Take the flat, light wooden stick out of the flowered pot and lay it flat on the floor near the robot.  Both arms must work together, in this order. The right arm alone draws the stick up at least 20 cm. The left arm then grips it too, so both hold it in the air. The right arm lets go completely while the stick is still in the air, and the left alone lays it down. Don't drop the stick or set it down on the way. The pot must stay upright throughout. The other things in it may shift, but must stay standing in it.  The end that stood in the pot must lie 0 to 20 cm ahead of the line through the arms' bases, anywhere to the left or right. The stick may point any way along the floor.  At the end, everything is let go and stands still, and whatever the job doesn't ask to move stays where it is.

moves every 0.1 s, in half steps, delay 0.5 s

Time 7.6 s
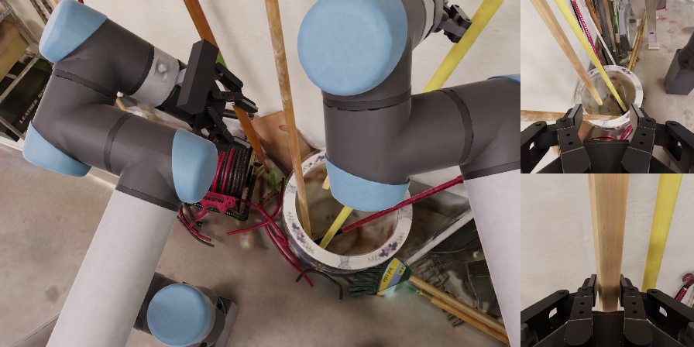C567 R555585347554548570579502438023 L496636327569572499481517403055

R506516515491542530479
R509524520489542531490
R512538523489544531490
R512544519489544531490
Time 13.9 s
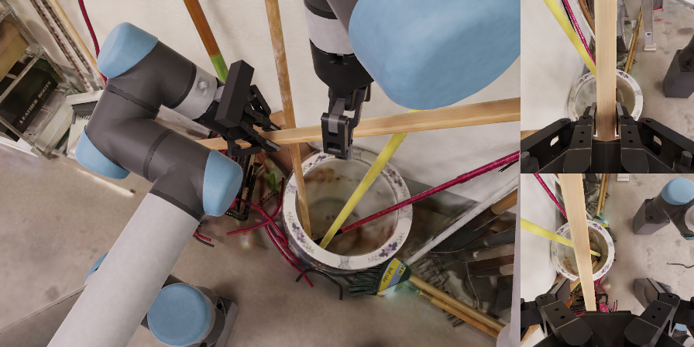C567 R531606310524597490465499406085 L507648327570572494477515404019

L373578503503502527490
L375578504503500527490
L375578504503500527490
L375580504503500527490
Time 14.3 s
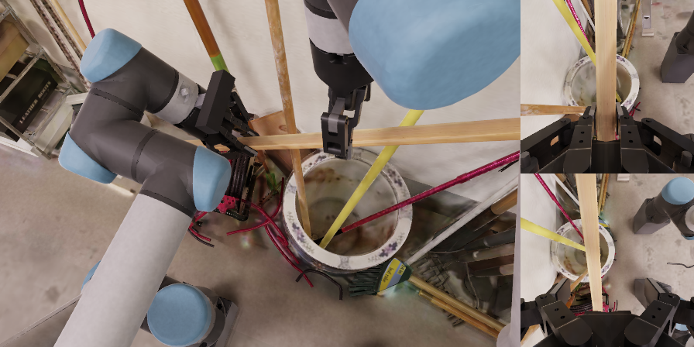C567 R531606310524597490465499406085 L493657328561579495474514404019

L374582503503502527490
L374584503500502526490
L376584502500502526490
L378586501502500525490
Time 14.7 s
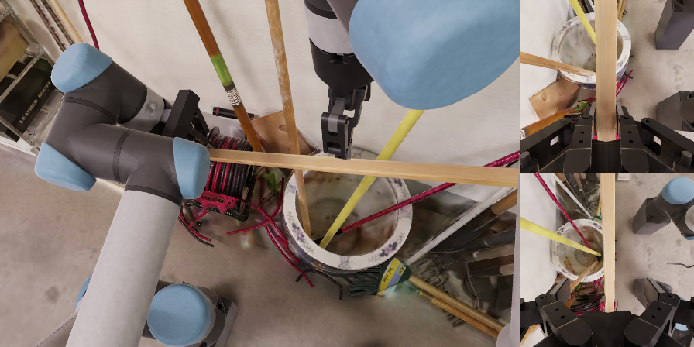C567 R531606310524597490465499406085 L470671329548588496472511405019

L379588498502502525490
L381588498501500523490
L383590497501502522490
L385592498503500521490
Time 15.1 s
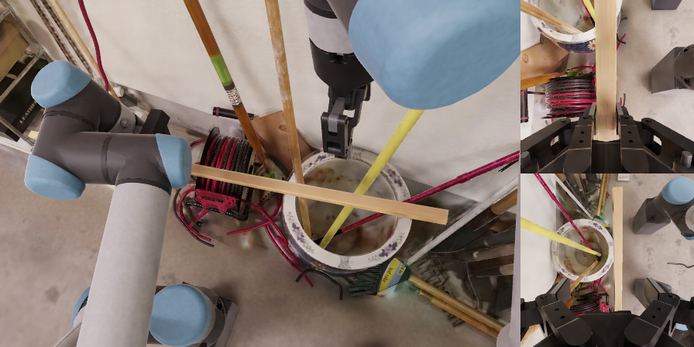C567 R531606310524597490465499407085 L451683329534594497469509405019

L387598497503502521490
L388600494503500521490
L394604492501500517490
L399606490500500515490
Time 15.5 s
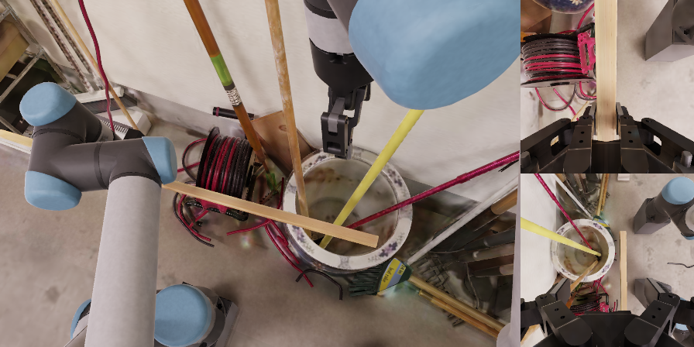C567 R531606310524597490465499406085 L427701329518598499467505406019

L411616487499500512490
L418622483500500509490
L431630482499500507490
L440632483
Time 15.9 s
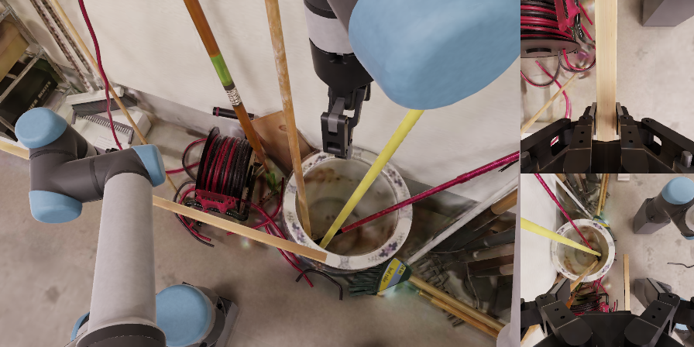C567 R531606310524597490465499406085 L409716329507600501466503406019

L451636482
L456638484499500503490
L463642486
L468644488
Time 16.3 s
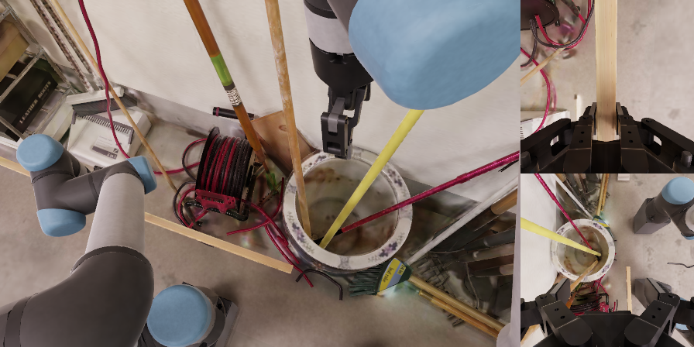C567 R531606310524597490465499406085 L392740327500600502466502406019

L473644488499500503490
L476644491
L482644493
L484644494
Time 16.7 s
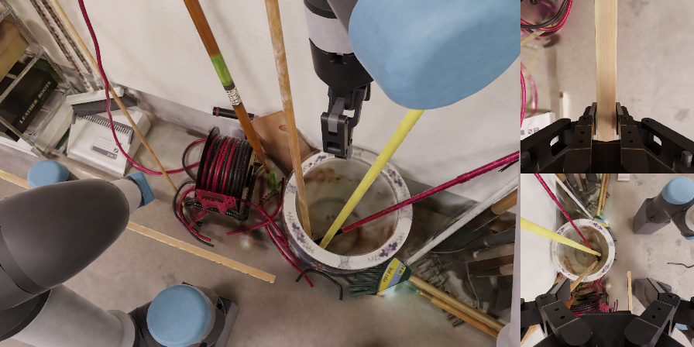C567 R531606310524597490465499406085 L384761326498600502465501406019

L489634496
L489624496
L492602497
L494586496
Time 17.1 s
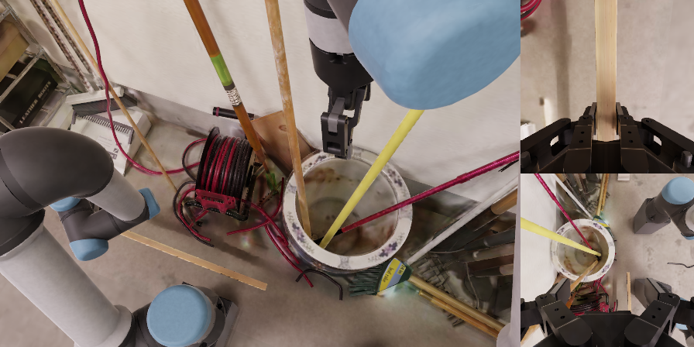C567 R531606310524597490465499406085 L380787324496600502465500406019

L497560499
L497548499
L497530499
L497522499
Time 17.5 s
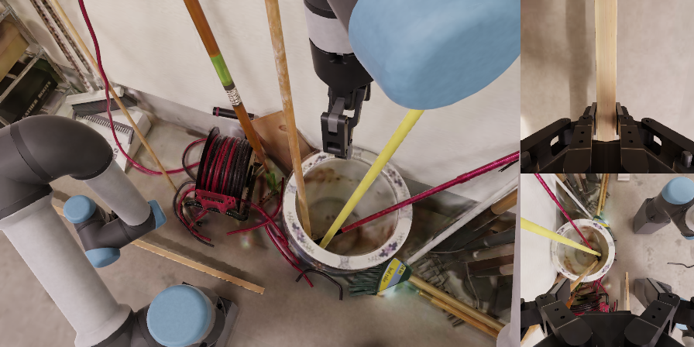C567 R531606310524597490465499406085 L378810323496600502465500406019

L497510499
L497504499
hold
hold
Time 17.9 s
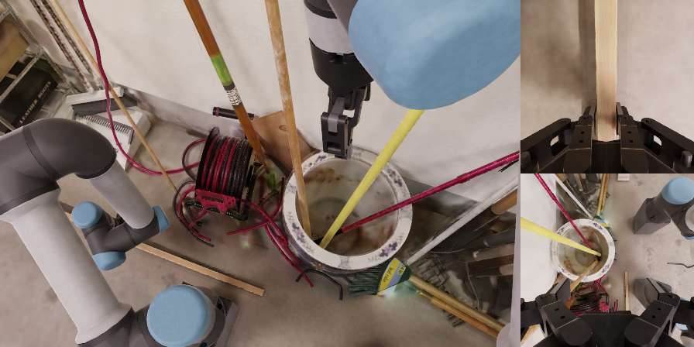C567 R531606310524597490465499406085 L378822323496600502465500406019

hold
hold
L497502499500500500540
L499502498500500500540
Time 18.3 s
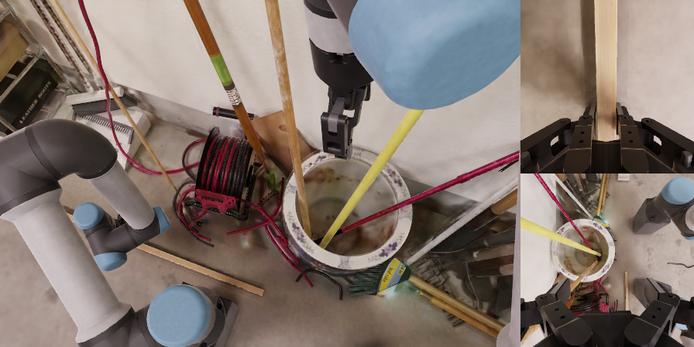C567 R531606310524597490465499406085 L378823323496600501465500406019

L499500498500500500540
L500496500500500500540
L502472499500500500540
L501446497500500500530
L501406497500500500517
L500382500
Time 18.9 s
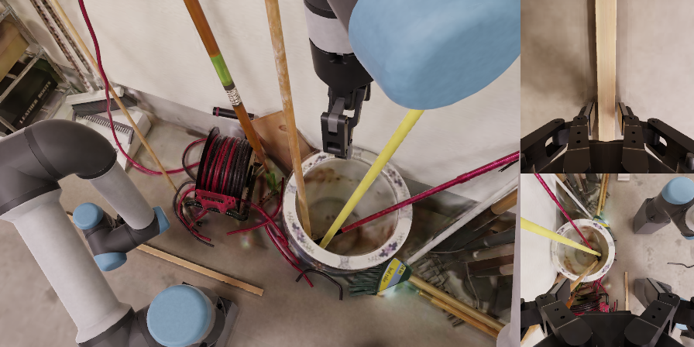C567 R531606310524597490465499406085 L378823323496600502465500406035

L500390500
L500414500
L502458499
L502482499
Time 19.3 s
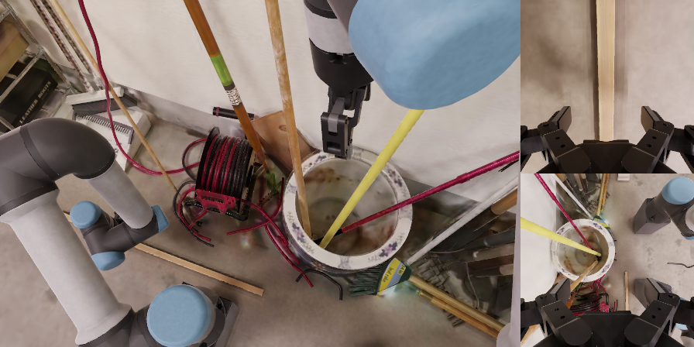C567 R531606310524597490465499406085 L378817323496600502465500406083

hold
hold
hold
hold
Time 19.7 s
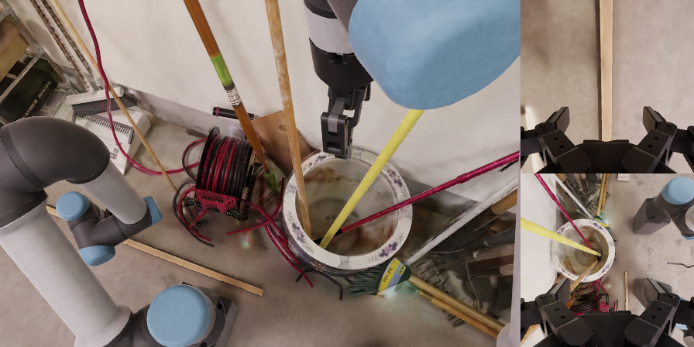C567 R531606310524597490465499406085 L378799323496600502465500406085

hold
hold
hold
hold
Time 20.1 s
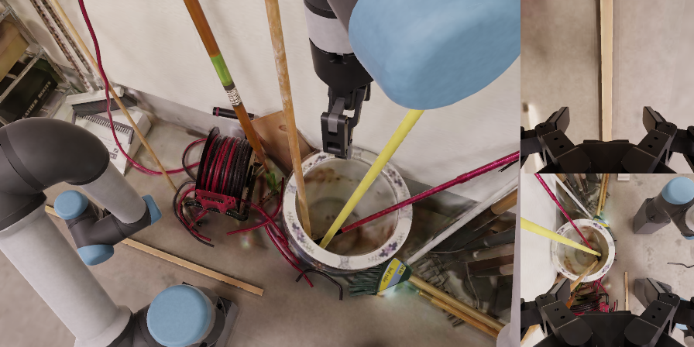C567 R531606310524597490465499406085 L378798324496600502465500406085

hold
hold
hold
hold
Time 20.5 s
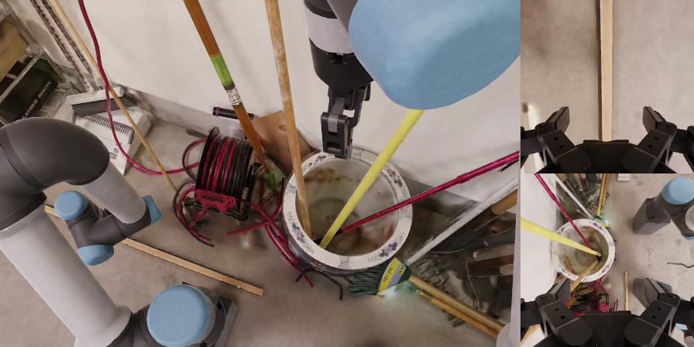C567 R531606310524597490465499406085 L378798323496600502465500406085

hold
hold
hold
hold
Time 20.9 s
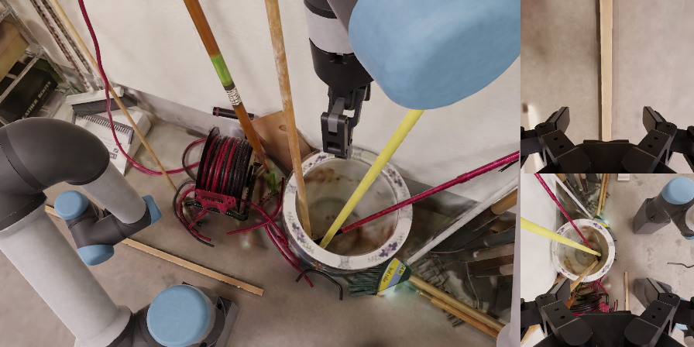C567 R531606310524597490465499406085 L378798323496600502465500406085

done
